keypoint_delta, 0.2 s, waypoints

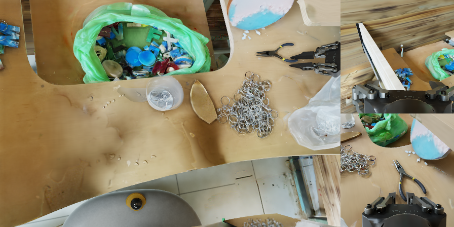R 545 710 372, -69 70 16, 23 0 97, 22. L -276 459 113, 22 59 78, 96 2 -28, 103. Camera 720, 25 93 26, 97 -26 0

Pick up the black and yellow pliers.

R497500495501500502498500493
